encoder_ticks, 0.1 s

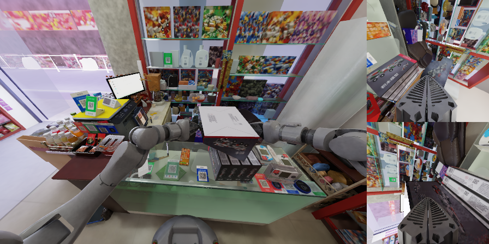R joints -86 -48 43 -124 156 -23 -46, 530 -337 372, 80 37 -47, -41 -24 -88, 0. L joints 47 34 26 -141 -138 -22 51, 534 -59 370, 65 -66 -38, 50 1 86, 0. Base. Camera 62 23 743, 81 0 -58, 0 -100 1
1075,1501,2538,634,3823,1784,1527,0,2578,2431,2341,443,473,1803,2629,0,0,0,2048

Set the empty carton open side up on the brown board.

1075,1501,2538,634,3823,1784,1527,0,2578,2431,2341,443,473,1803,2629,0,1,10,2048
